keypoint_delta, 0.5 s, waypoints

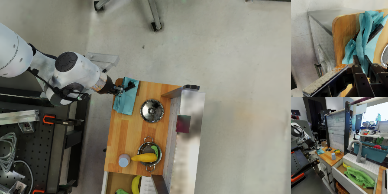R -103 1120 71, 36 91 -21, 90 -40 -16, 9. Camera 1175, 1 100 5, 100 -1 0

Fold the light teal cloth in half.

R492501499514494500497500503
